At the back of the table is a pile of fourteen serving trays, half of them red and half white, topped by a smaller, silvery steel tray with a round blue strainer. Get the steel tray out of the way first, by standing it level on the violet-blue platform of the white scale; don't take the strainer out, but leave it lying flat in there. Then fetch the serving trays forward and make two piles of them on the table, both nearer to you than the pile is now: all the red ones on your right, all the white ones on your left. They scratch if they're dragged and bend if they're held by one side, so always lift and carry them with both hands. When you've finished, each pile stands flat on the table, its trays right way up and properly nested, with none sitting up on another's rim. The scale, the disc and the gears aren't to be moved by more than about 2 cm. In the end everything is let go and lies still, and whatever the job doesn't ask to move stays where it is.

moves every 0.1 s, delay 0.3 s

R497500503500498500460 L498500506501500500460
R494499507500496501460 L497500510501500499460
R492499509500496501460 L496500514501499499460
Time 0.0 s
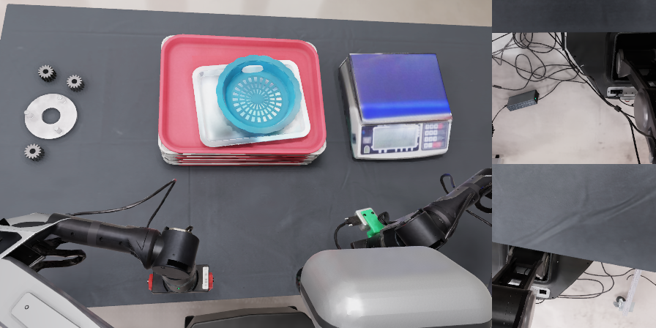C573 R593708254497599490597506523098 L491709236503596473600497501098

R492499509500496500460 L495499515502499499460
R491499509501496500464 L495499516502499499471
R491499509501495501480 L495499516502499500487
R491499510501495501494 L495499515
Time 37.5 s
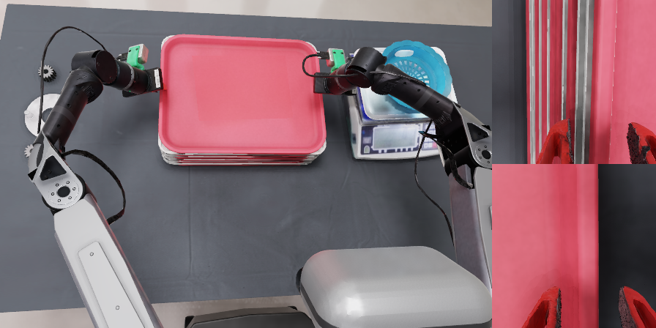C573 R580717364497596527600503501024 L471719360544585528589454502025

R499505499
R500505499500499498500
R500503500
R499503499
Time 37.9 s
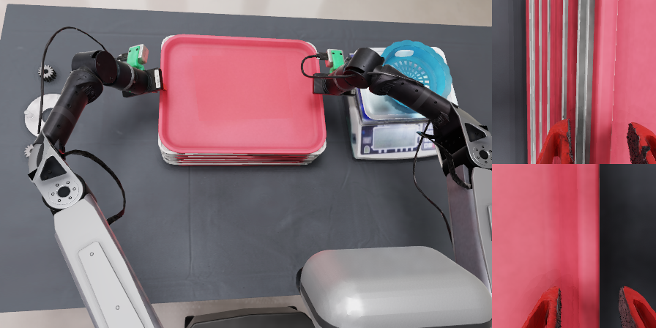C573 R580718364498596528600502501024 L471719360544585528589454502025

R499502500
R500502500
R500502500
hold
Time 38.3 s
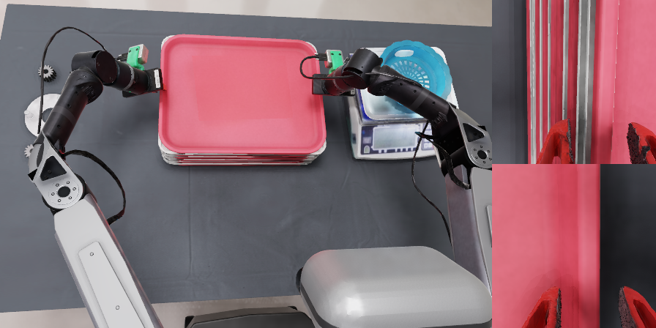C573 R580718364499596528600501502024 L471719360544585528589454502025

hold
hold
hold
R500500500500500500475 L500500500500499500475
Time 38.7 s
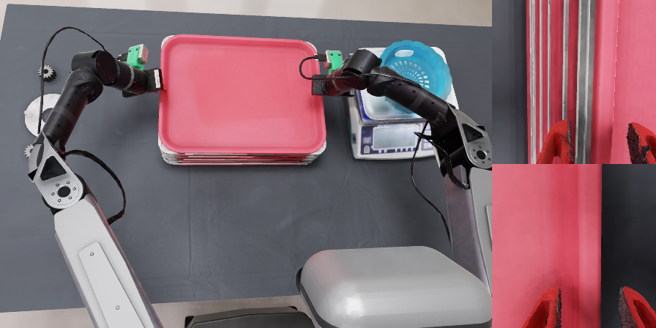C573 R580719364499596528600500502024 L471719360544585528589454502025

R500500500500500500475 L501500500500499500475
R500500500500500500487 L500501500500500500487
R500500500500500501492 L499501500500500500492
R500500500500500501492 L499501499500500500492
R500500500500500500492 L500501499500500500492
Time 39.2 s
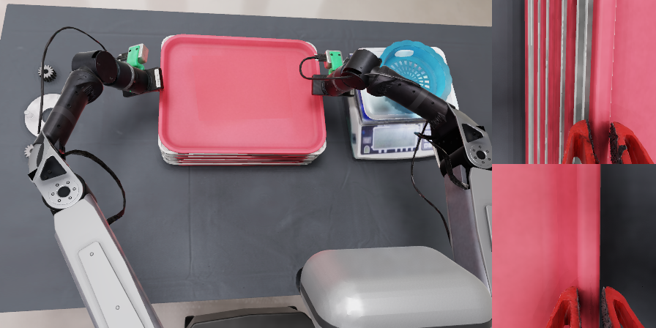C573 R580719364499596528600500502009 L472719360544585529588453503009

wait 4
R500498500 L500498500
R500495500 L500496500
R500490500 L500491500
R500486500 L500486500
R499481500 L500482501
R499477503 L499478503
R499481504 L499481505
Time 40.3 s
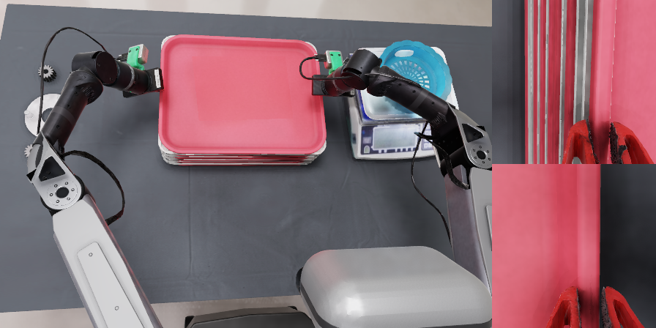C573 R580718363499596527600500502009 L472719360544585528588453503009

R498487504 L498486504
R498492503 L499491503
R498493502 L499492503
R499493503 L499492503
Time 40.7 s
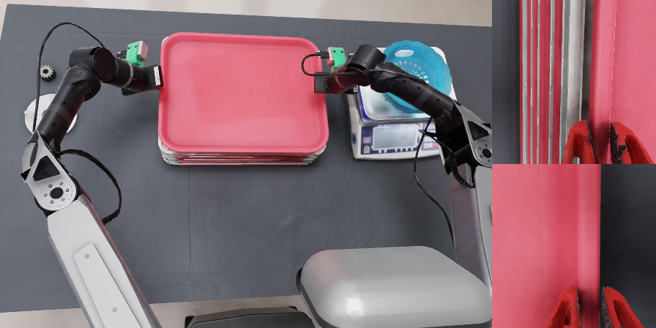C573 R580714363500596527600500502009 L472715359544585528588453503009

R499493503 L499492503
R499494502 L499494503
R500496501 L500496502
hold
hold
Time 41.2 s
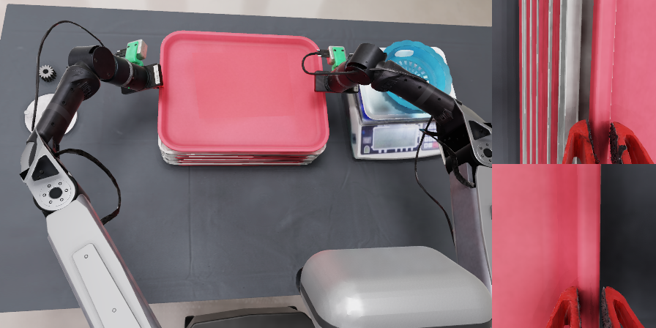C573 R580713363499596527600500502009 L472714360544585529588453503009

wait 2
R504500496 L504500496
R508500492 L508500491
R511500490 L511499489
R513500490 L510499489
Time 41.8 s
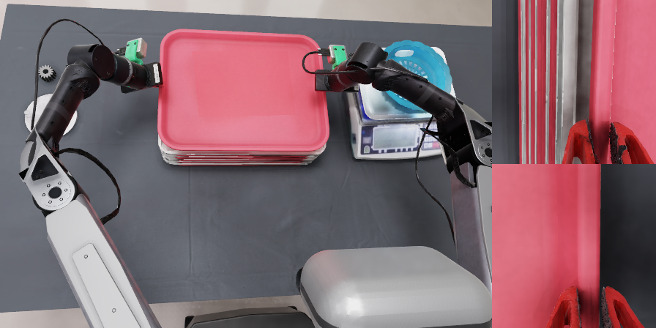C573 R580712363499596527600500502009 L472713359544585528588453503009

R513500490 L510500489
R513500489 L510500489
R513500489 L510500489
R514501489 L510501489
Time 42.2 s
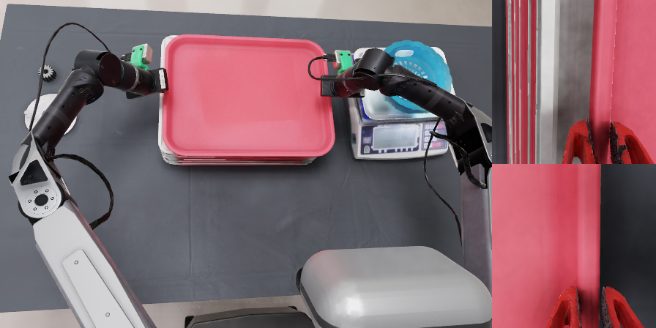C573 R584712359499596527600500502009 L476713355544585528589454503009

R511501493 L508501492
R511501493 L508501492
R511501491 L509501490
R512501489 L511501488
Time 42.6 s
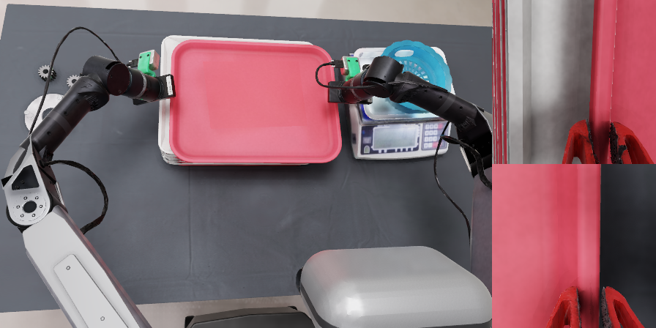C573 R588712355499596527600500502009 L480712352544585528589454503009

R513501489 L511501488
R513501489 L510502489
R513502489 L511501489
R513502489 L511501488
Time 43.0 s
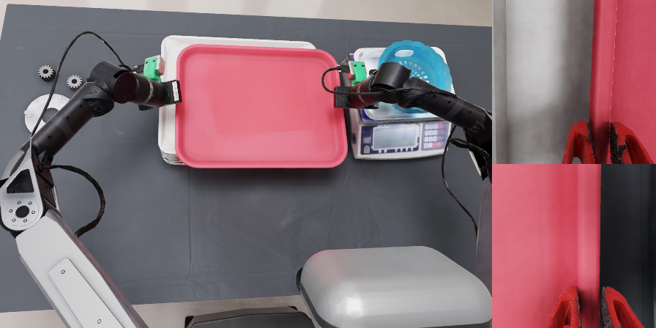C573 R592711351499596527600500502009 L484712348544585528589454503009

R513502489 L511502488
R509502492 L507502492
R509503492 L507502492
R510503491 L508502490
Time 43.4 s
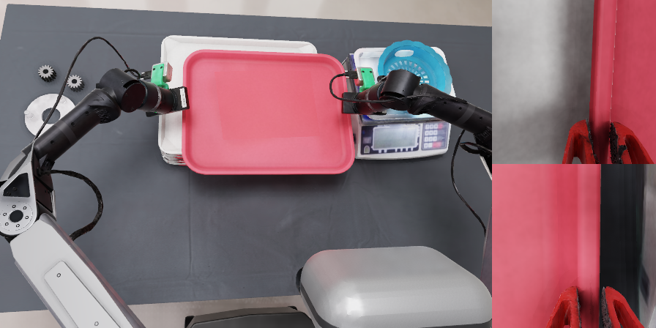C573 R596711348499596527600500502009 L488712344544585529589454503009

R512503489 L511502488
R513502488 L511502488
R513502488 L512502488
R513502488 L511502488
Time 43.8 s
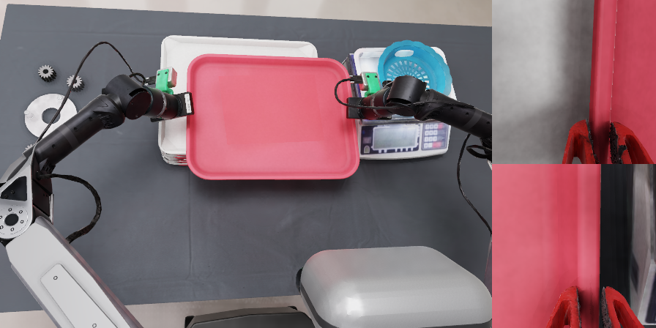C573 R599711344499596527600500503009 L491711341543585529589454503009

R513502489 L511501488
R512503488 L511501488
R509503492 L507502492
R509503492 L507502492
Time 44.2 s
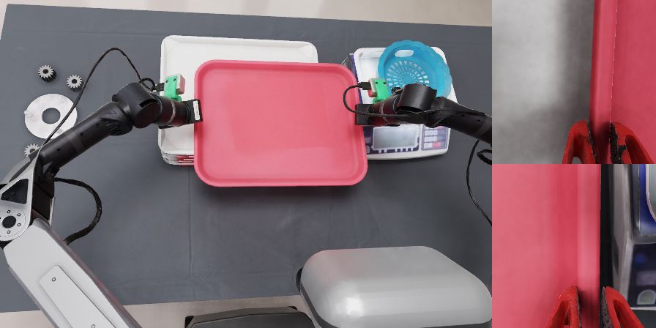C573 R603710340499596527600500502009 L495711337544585529589454503009

R511503491 L509502490
R512503488 L511502488
R513503487 L512502487
R512503487 L511502487
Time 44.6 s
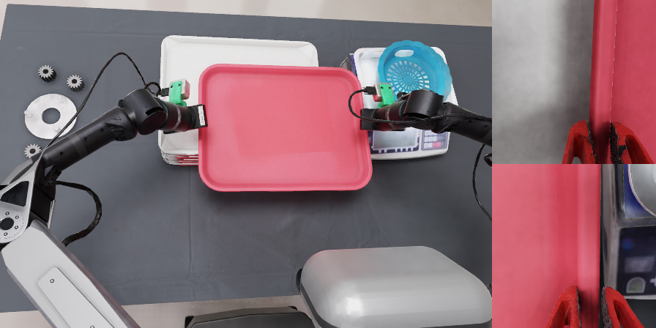C573 R607710337499596528600500503009 L498711333543585529589454503009

R512503488 L511502488
R513503488 L511502488
R513504488 L511502487
R509504491 L508502491
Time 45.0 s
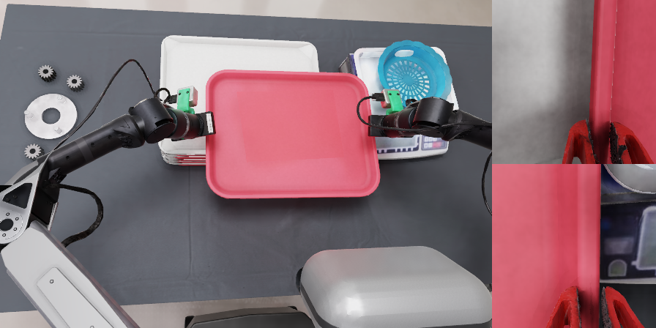C573 R611710333499596528600500503009 L503711329544585529589454503009

R509504491 L508502491
R510503490 L509501490
R512503488 L511502488
R512504488 L511502488
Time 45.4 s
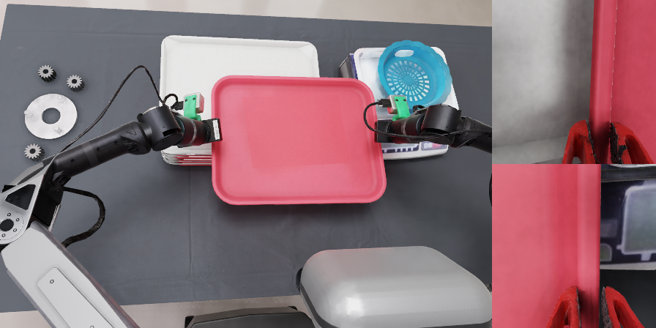C573 R614710330499596528600500503009 L506711326543585529589454503009

R513504487 L512502487
R513504487 L512502487
R513504487 L512502488
R513504488 L512502488
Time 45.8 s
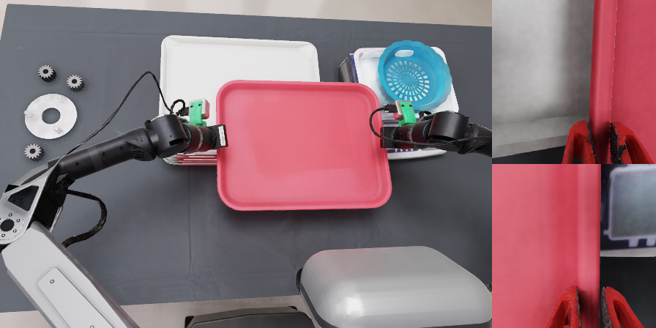C573 R618710326499596528600500503009 L510711323543585529589454503009

R510504492 L509502492
R510503492 L509502491
R511503490 L510501489
R513503488 L512502487
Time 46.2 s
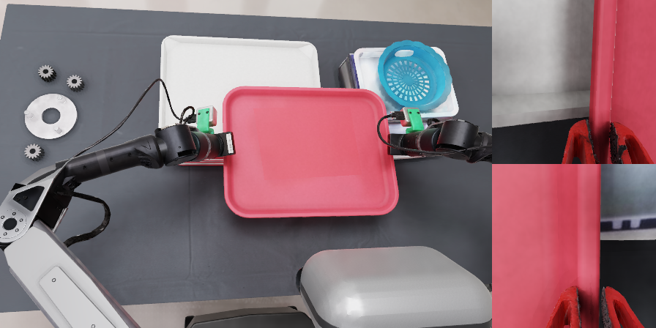C573 R622710322499596528600500503009 L514711318543585529589454503009

R513504487 L513502487
R513504487 L513502487500500500492
R513504487 L513502487
R513503488 L513502487
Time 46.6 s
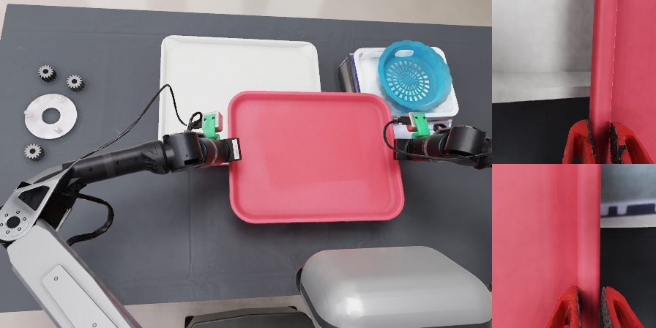C573 R626710318499596528600500503009 L518711315543585530589454503009

R513503488 L513502487
R509503492 L509501491
R509504491 L509501491
R511504490 L510502489
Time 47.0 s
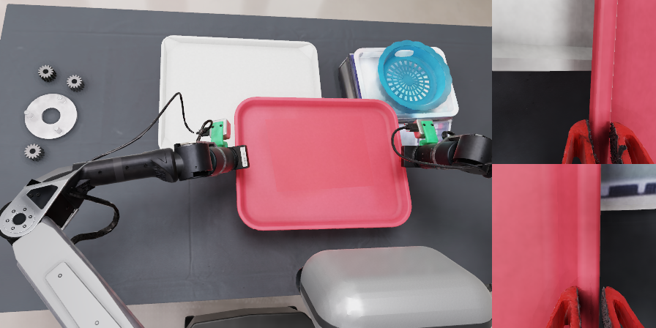C573 R630710314499596528600500503009 L522711311543585530589454504009

R513504487 L513502487
R514503487 L513502487
R514503487 L513501487
R514503487500500500492 L513502487
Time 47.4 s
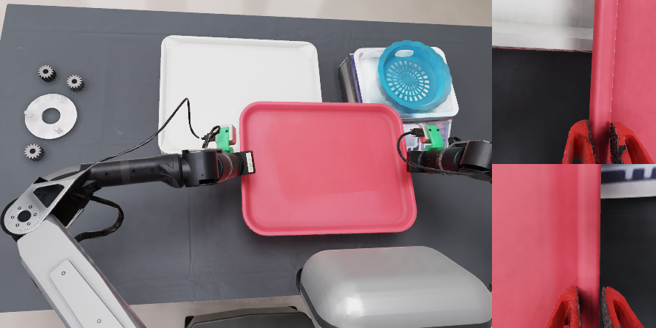C573 R633710311499596528600500503009 L525711307543585530589454504009

R513503487 L513502487
R513503487 L513502487
R509504491 L509501490
R509504491 L509502491
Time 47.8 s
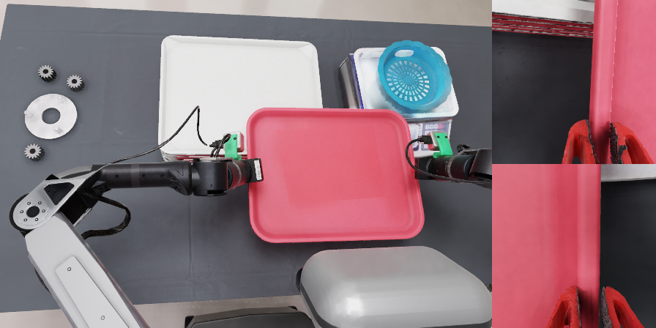C573 R637710308499596528600500503009 L529711304543585530589454504009

R510504490 L510502489
R513504487 L513503487
R513504487 L513503486
R514504487 L513503486
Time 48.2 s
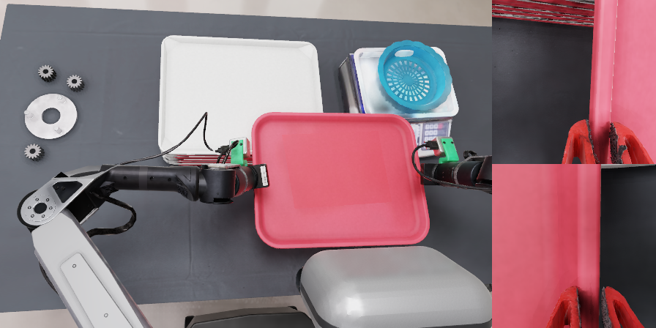C573 R641710304499596528600500503009 L533711300543585530589454504009

R513504487 L513502486
R513504486 L514502487
R513504486 L514502487
R510504489 L511502489
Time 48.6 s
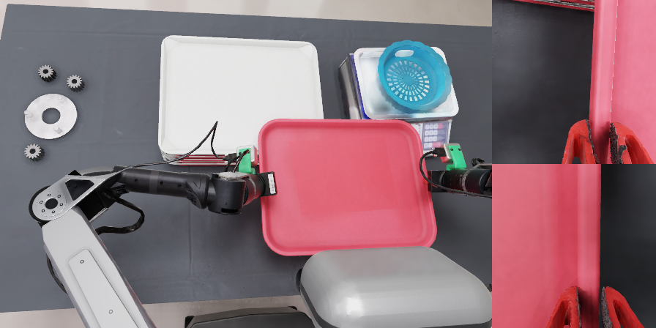C573 R645711300499596528600500503009 L537712296543585530589454504009

R510504490 L511502489
R511504489 L512502488
R513504487 L514502486
R513504486 L514502486
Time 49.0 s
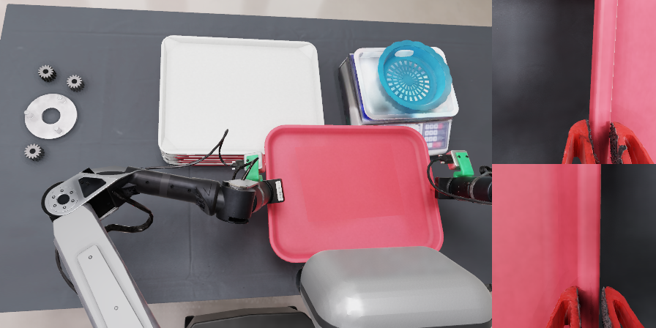C573 R649711297499596528600500503009 L540712293543585530589454504009

R513504486 L514502486
R513504486 L514502486
R513504486 L514502485
R513504486 L514502486
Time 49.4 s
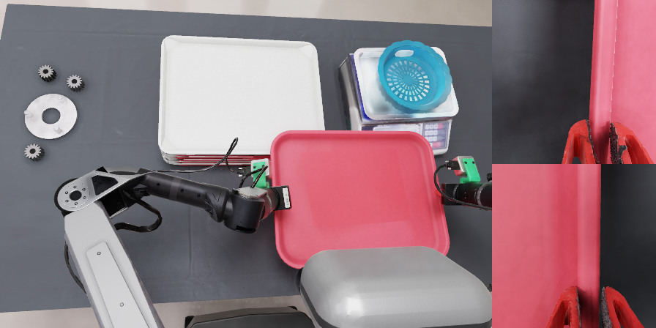C573 R653711293499596528600500503009 L545712289543585530589454504009

R510504489 L511502489
R510504489 L511502489
R511505488 L512502487
R512505486 L514503485
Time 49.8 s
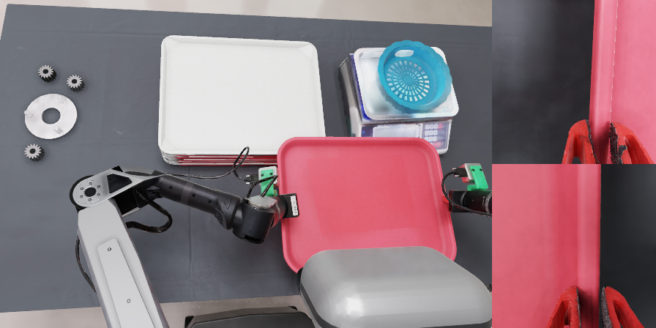C573 R657712289499596528600500503009 L549713285543585530589454504009

R513505485 L514503485
R510504488 L512502488
R510507489 L511505489
R509510489 L511508489
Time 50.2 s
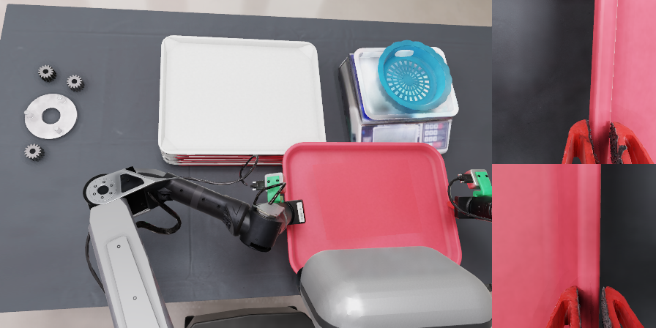C573 R661713285499596528600500503009 L553713281543585530589454504009

R510513488 L512510487
R510514487 L512511486
R509512489 L511509488
R507514491 L509512490
